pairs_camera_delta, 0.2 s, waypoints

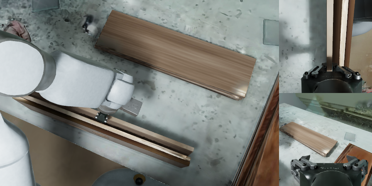R 479 146 804, -20 -59 78, 97 -22 8, 102. L -128 81 999, -22 31 93, -36 86 -37, 15. Camera 1151, 0 -29 -96

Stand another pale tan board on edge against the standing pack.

L: position x=-1 y=+2 z=+3 rotation rx=-0.2 ry=-0.1 rz=+0.0 grip=-15
